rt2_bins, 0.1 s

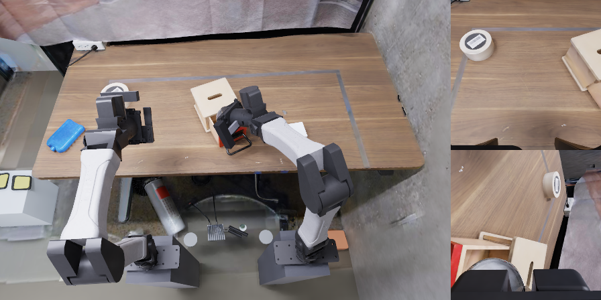R 464 -11 162, 46 70 -55, 41 37 83, 2. L 332 257 219, 70 1 -71, 0 -100 0, 73. Camera -111 -8 938, 47 0 -88, -4 -100 -2

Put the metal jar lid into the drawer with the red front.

0 128 128 122 128 128 128 255 128 128 128 128 128 128 3
